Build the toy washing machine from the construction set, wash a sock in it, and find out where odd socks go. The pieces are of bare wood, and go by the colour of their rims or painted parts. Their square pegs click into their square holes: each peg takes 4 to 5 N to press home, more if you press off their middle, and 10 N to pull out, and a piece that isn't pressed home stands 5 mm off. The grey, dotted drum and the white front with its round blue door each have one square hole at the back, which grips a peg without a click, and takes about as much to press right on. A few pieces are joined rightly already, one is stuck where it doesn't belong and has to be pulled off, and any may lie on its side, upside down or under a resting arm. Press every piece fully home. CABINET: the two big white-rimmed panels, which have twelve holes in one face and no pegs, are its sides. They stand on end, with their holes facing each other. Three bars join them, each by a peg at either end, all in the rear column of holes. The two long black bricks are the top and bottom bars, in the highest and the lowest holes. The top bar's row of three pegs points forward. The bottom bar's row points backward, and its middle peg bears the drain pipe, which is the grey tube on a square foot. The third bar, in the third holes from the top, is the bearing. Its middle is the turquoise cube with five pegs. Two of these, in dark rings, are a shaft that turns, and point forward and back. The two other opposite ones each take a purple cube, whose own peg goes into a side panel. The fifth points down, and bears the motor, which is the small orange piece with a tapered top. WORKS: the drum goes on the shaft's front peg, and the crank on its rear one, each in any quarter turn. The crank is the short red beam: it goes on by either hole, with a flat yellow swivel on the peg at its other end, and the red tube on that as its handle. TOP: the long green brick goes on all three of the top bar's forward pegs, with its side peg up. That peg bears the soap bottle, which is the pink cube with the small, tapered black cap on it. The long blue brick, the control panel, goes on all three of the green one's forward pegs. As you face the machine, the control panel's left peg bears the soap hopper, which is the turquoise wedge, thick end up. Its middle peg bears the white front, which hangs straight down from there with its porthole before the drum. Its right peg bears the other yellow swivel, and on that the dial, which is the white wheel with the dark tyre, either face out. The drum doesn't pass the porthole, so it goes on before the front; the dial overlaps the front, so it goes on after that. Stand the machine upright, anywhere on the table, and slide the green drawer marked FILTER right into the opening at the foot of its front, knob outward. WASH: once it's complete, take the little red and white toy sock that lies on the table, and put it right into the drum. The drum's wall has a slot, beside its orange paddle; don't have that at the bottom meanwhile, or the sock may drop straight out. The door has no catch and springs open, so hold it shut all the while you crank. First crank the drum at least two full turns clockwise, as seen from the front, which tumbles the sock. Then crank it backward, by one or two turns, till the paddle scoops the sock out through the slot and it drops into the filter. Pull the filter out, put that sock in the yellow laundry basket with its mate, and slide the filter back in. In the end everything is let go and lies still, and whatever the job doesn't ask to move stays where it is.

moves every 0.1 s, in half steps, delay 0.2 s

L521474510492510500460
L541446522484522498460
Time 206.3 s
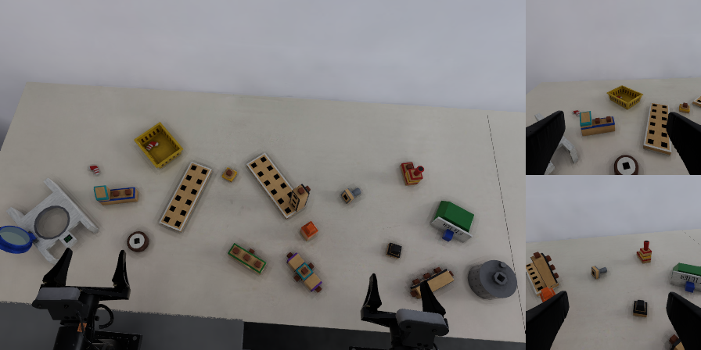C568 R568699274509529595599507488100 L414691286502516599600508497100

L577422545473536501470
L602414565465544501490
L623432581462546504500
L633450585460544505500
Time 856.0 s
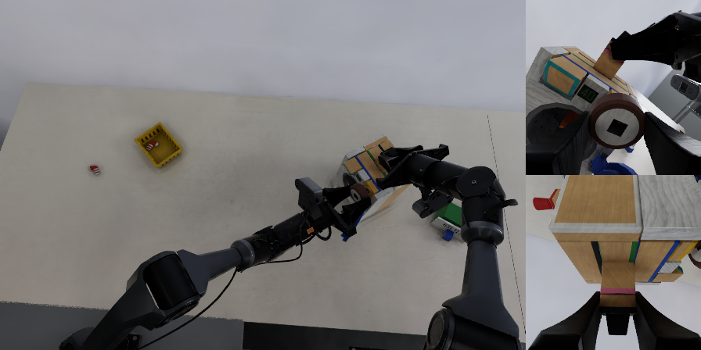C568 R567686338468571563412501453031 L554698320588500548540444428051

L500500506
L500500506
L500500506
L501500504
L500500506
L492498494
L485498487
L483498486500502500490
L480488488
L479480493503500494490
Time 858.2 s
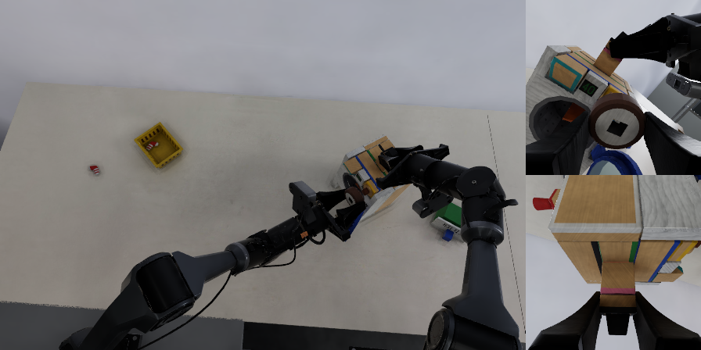C568 R567686338468571563412501453031 L551698318588500548540443428051

L497500503
L497500503
L497500503
L501502507
L507502510
L510502513
L510502510
L510502507
L510502504
L508500503
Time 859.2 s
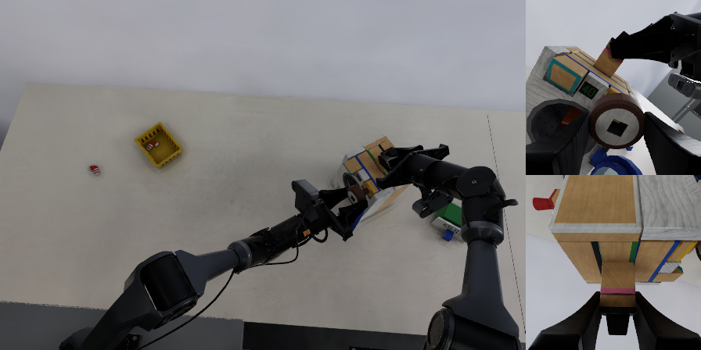C568 R567686338468571563412501453031 L552699319588499548539444427051

L504500501
L504500501
hold
hold
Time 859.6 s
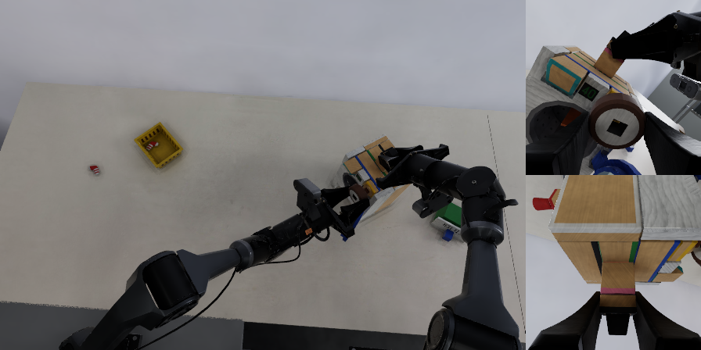C568 R567686338468571563412501453031 L553699320588499548539444427051

hold
hold
L497498503497502500490
L496498504
L497500503
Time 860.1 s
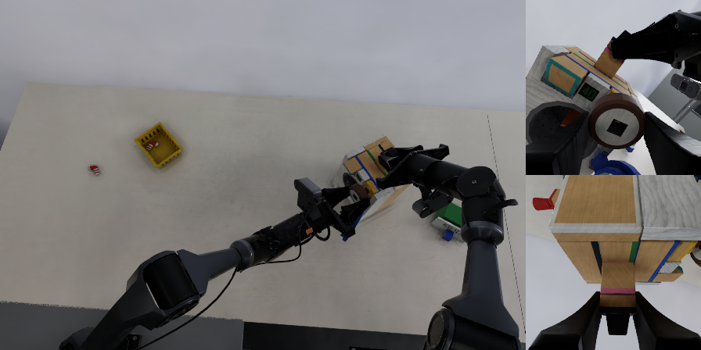C568 R567686338468571563412501453031 L553699320588499548540444427051

L499500504
L500498503
L501498501
L503498500
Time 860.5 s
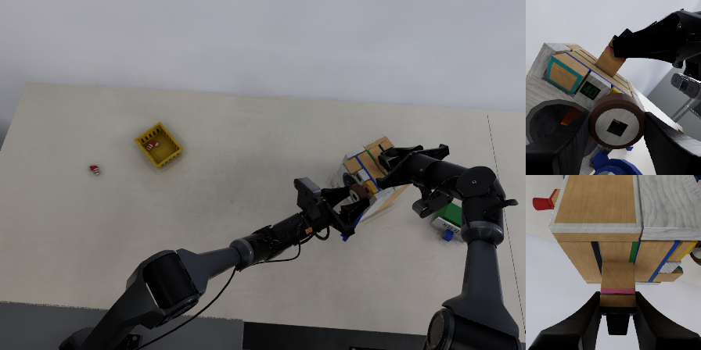C568 R567686338468571563412501453031 L553699320588500547539443428051

L504500501
L506500500
L506500500
L507500502
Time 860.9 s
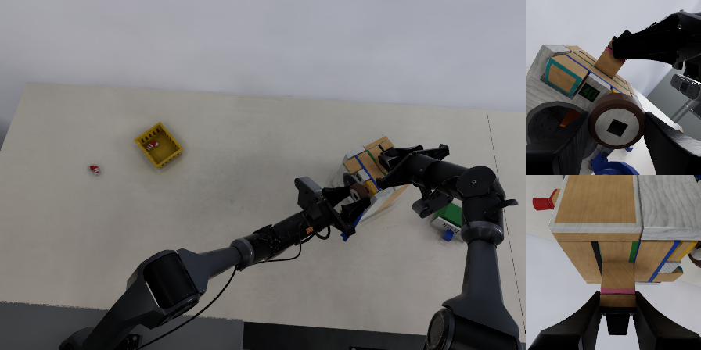C568 R567686338468571563412501453031 L554699320588500547539443428051

L508500503
L506500503
L504500501
hold
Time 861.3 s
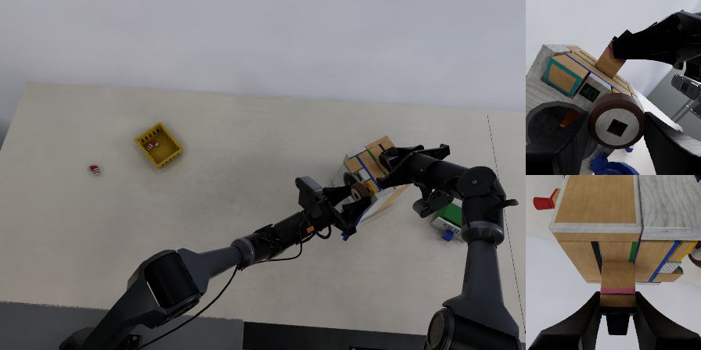C568 R567686338468571563412502453031 L554699320588500547539443428051

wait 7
L490498498
L479498495
L477498494
L476494490
L478484491
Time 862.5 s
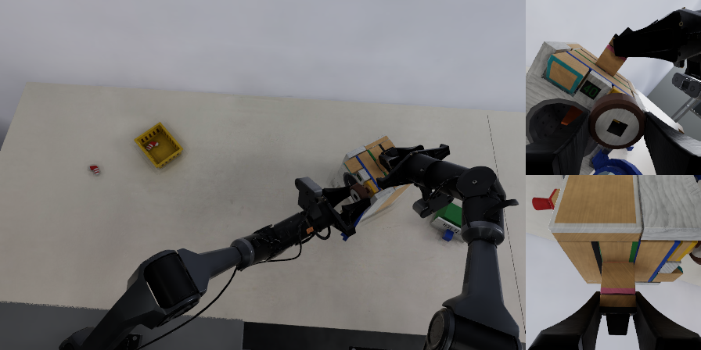C568 R567686338468571563412501453031 L553700320588501547539443428051

L479478490503498494490
L480478491504500493490
L486480491504500496490
L490482496504500496490
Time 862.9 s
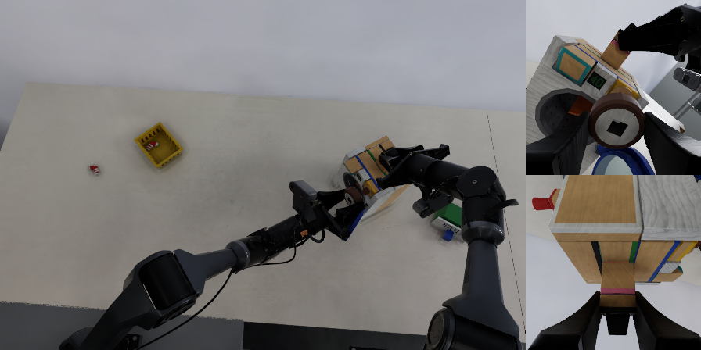C568 R567686338468571563412501453031 L551701318588502547540443429051

L499482499
L506482500
L508482500
L506486500
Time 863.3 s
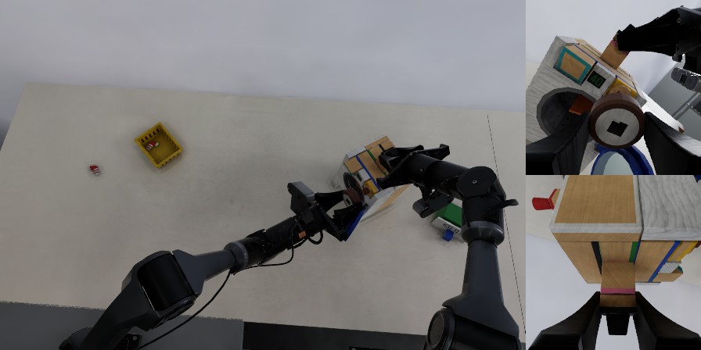C568 R567686338468571563412501453031 L550701318588502547540443428051

L501494501
hold
hold
hold
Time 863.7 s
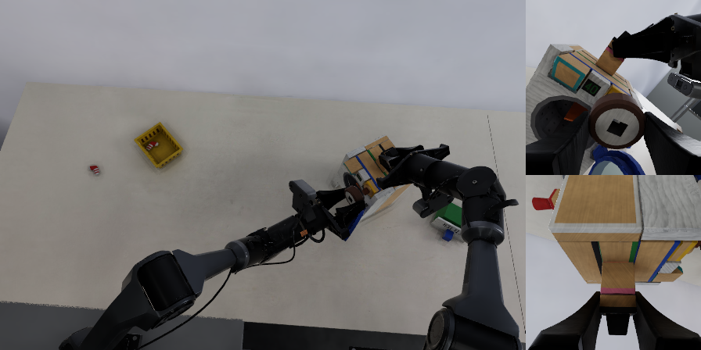C568 R567686338468571563412501453031 L551699318588500547539443428051

hold
L499498499510500504490
L499496499517500509490
L499496499524500513490
L499496499527500513490
L499496499527500513490
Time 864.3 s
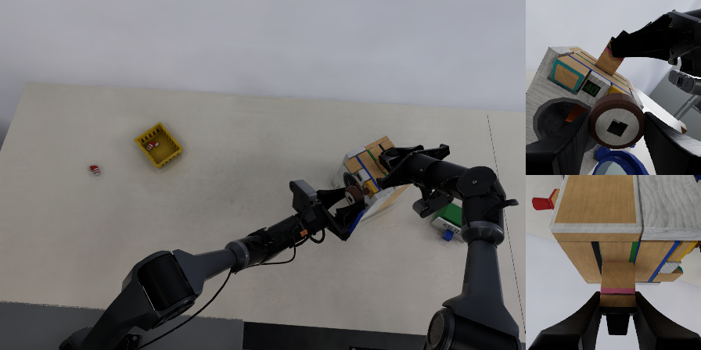C568 R567686338468571563412501453031 L551699319588500548540448425051

L500496497527500513490
L499494496528500515490
L499494496528500515490
L499496496528500515490
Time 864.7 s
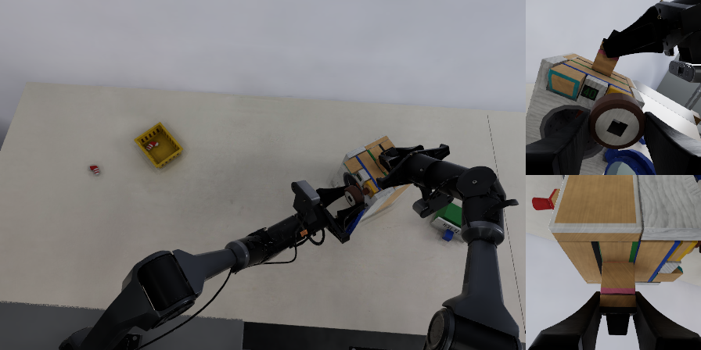C568 R567686338468571563412501453031 L551699319588500548544463418051

L500496494527500513490
L504496496518500510490
L507496496508502506490
L506498497
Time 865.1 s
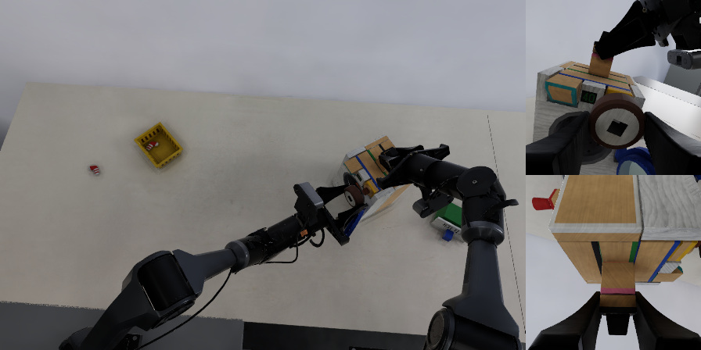C568 R567686338468571563412501453031 L551699319588500547546479414051

L504498496
L503500497
L503500497
L503500497
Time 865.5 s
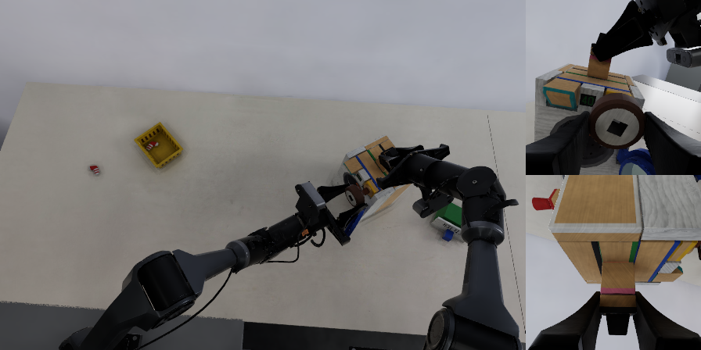C568 R567686338468571563412501453031 L551699319588500547547482413051

L501500496
L501502496
L501502496
L506502497
L513502499501502501490
L514502500
L514502500
L511502497
L510502496
L509502494
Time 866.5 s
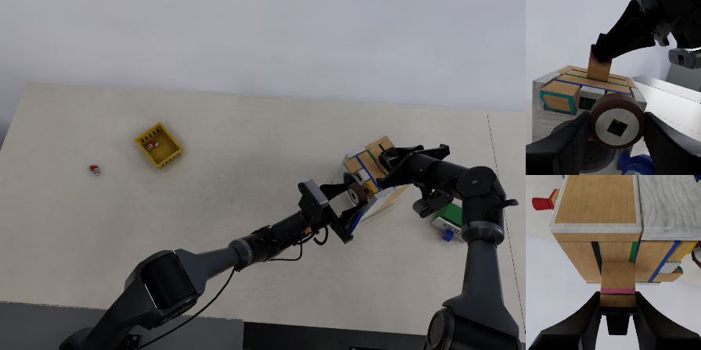C568 R567686338468571563412501453031 L553699320588500548547482413051

L506502494
L504502493
L504502493
L504502493
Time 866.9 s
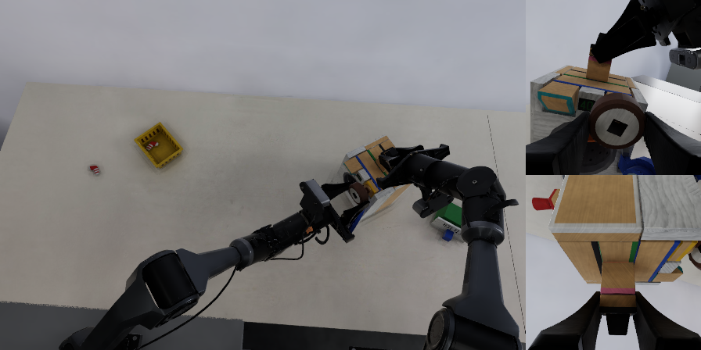C568 R567686338468571563412501453031 L553699320588500548547482413051

L504502493
L504502493
L504502493
L503500494
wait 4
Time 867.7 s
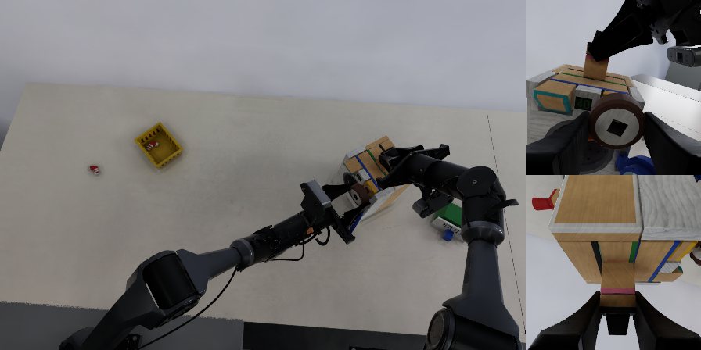C568 R567686338468571563412501453031 L554699320588500547546482413051

L500498503520498509490
L497496506541494519490
L499496504537496518490
L499498504521496510490
L500500506504498501490
L500500506
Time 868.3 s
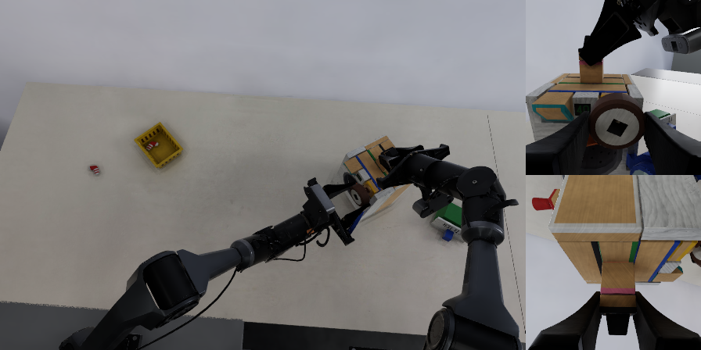C568 R567686338468571563412501453031 L554699320588500547547502412051

L503500506
L503500506
L503500506
L503502506
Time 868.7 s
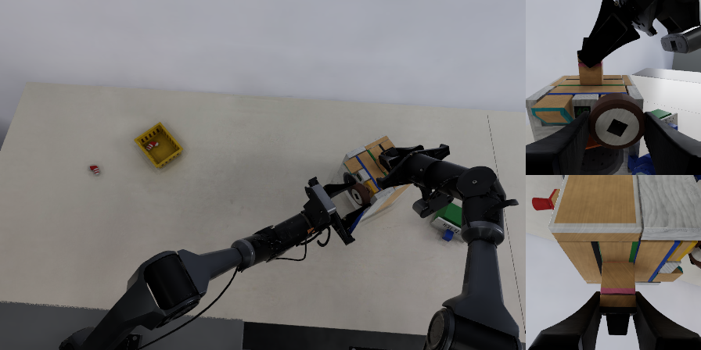C568 R567686338468571563412501453031 L554699320588500547547503412051

L504502507
L506500509
L504500507
R496500499 L503502506
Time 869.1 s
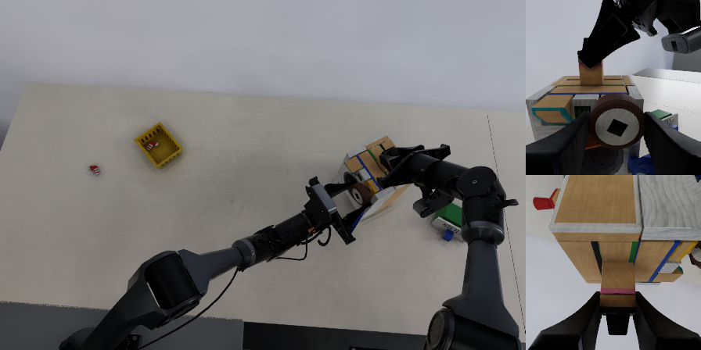C568 R568686338468571563411502454031 L555699320588500547547503412051

R494500497 L503502506
R496500499 L503502506
R496500499 L503502506
R494500497 L503502506
R494500497 L501500504
R494500497 L501502504
R494500497 L487502501478500488490
R494500497 L473500498458500477490
R494500497 L465502492462500478490
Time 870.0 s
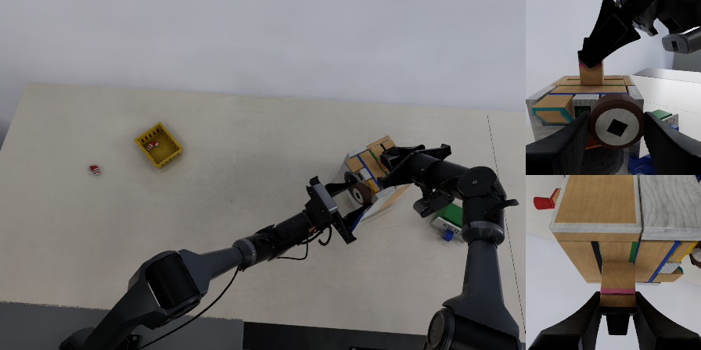C568 R568686338469571563411502454031 L555699320588500547547502412051

L462492490478500486490
L472482494494500491490
L482478501499500493490
L497480506499498493490
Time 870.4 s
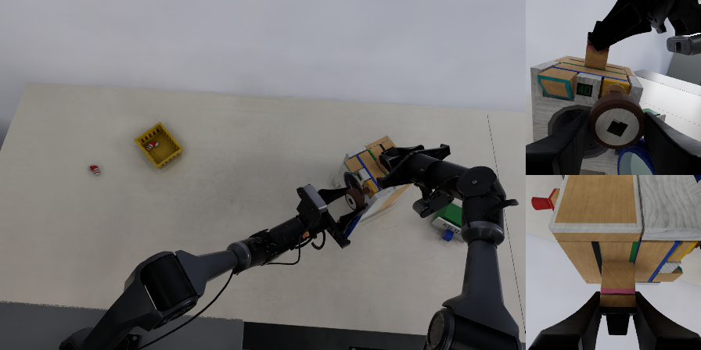C568 R568686338468571563411501454031 L551702318588503547547484413051

L507482507499498493490
L506484506500500494490
L500490508
L497500506
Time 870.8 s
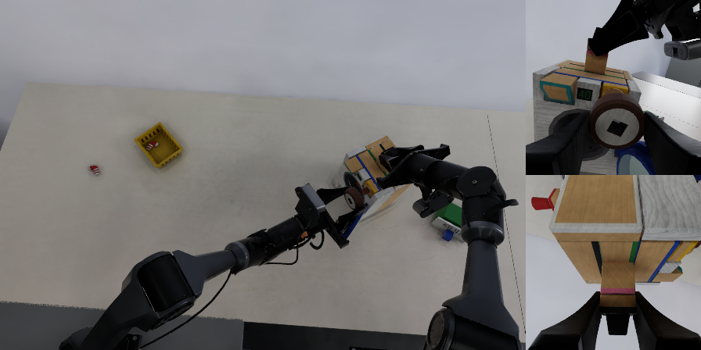C568 R567686338468571563411501453031 L551699318588501547546484413051

L497500506
L497500506
L497500506
L496502507
L497502506
L499500504
L499500504
L499500504
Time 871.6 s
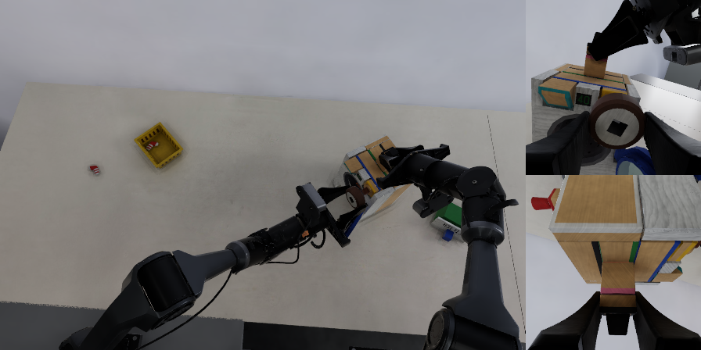C568 R567686338468571563412502453031 L551699318589500547546483413051

L499500504
L499500504
L494502506506498503490
L493506507513498507490
L493506507520498509490
L491508506522498512490
L491508506522498512490
L491506506524498510490
L496504504517498506490
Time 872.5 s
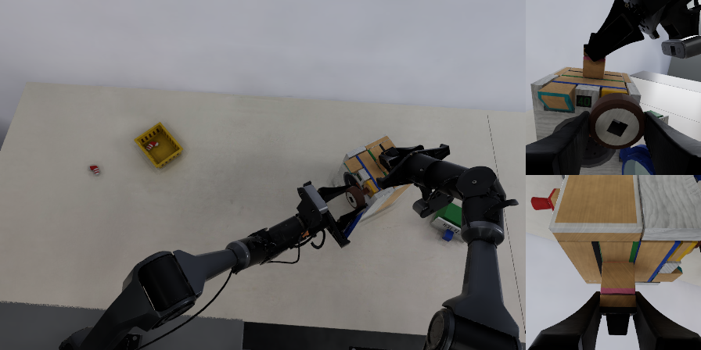C568 R567686338468571563412502453031 L551699318589500547546493412051

L501504504510498504490
L500502503
L499500504
L497500506
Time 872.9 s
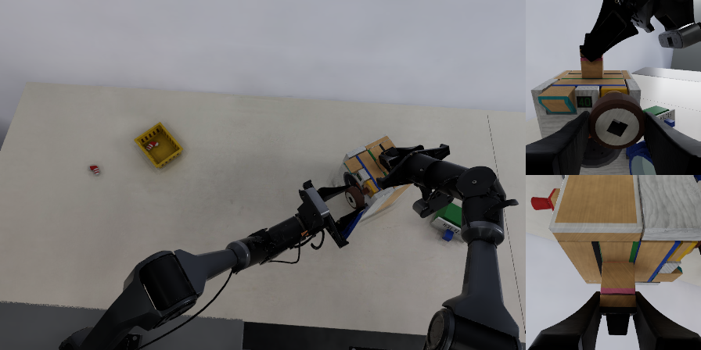C568 R567686338468571563412502453031 L551700318589500547547503412051

L497500506
L497500506
L497500506
L497498506
L499498504
hold
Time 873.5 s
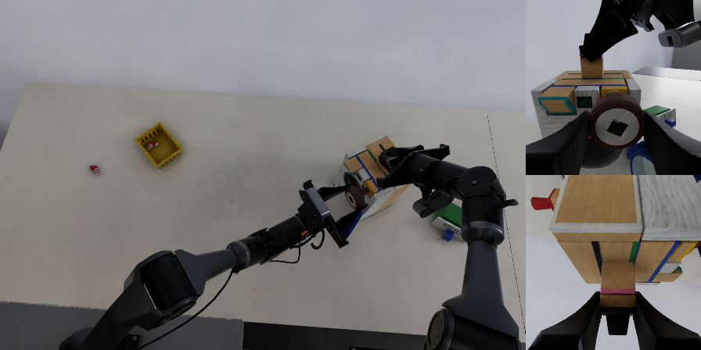C568 R567686338468571563412502453031 L551700319588500547547503412051

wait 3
L503502506503500500490
L506502509507502502490
L510500507
L510500504
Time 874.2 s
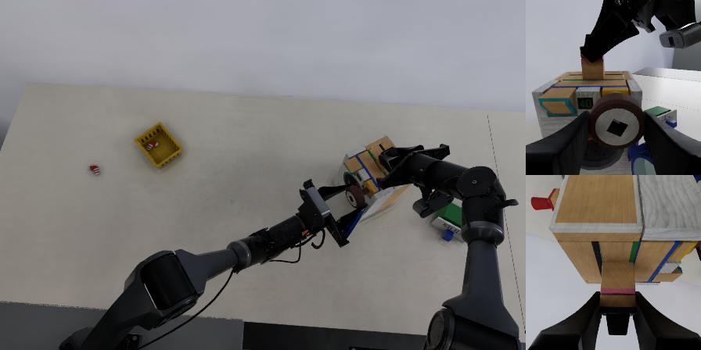C568 R567686338468571563412502453031 L552700319588500547547504412051

L510500502
L509500497
L506502497
L506502497
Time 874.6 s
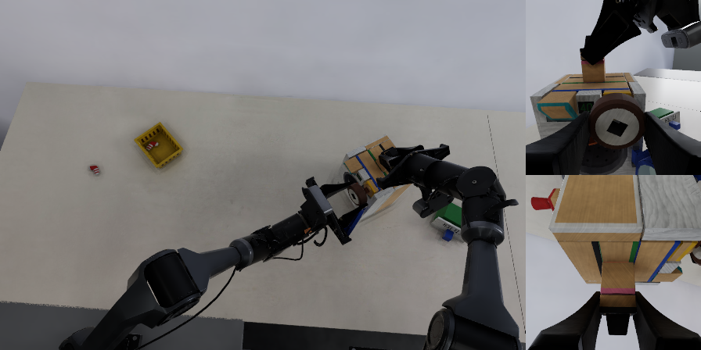C568 R567686338468571563412502453031 L553700320588498547547505412051

L503502497
L503502497
L503502497
L501502496
